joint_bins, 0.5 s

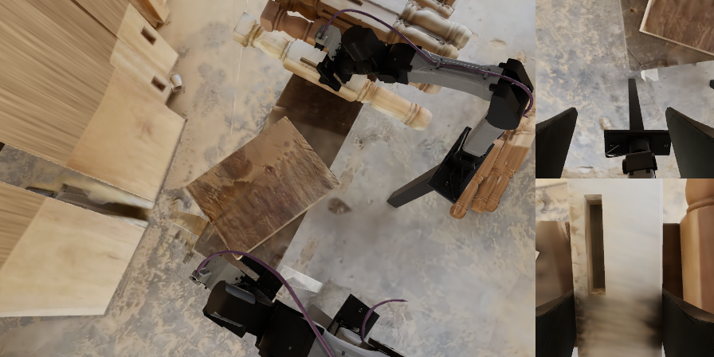R joints 9 100 78 -21 2 -1, 464 -240 160, 73 8 -68, 15 -99 4, 67. L joints 12 85 111 -87 5 10, 275 358 321, 48 0 -88, 0 -100 0, 87. Camera 271 290 1239, 12 -17 -98, -80 -60 0

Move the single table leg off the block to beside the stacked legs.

102 139 110 156 110 110 75 128 128 128 128 128 128 255
